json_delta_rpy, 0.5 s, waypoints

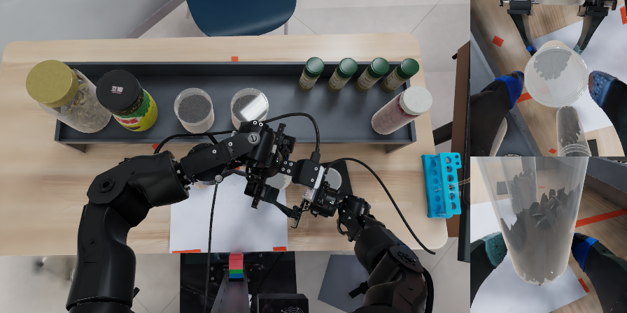R 249 -90 72, 39 92 -11, 92 -39 0, 60. L 249 -90 178, -11 -29 -95, -93 36 0, 62. Camera 153 -7 848, 20 0 -98, -3 -100 -1

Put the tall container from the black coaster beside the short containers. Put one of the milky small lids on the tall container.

{"right": {"position": {"x": -3.6, "y": -1.2, "z": -5.5}, "rotation": {"roll": -1.4, "pitch": 0.6, "yaw": 0.7}, "grip": 0.47}, "left": {"position": {"x": -0.7, "y": 0.0, "z": 0.3}, "rotation": {"roll": -0.1, "pitch": -0.2, "yaw": -0.2}, "grip": 0.92}}
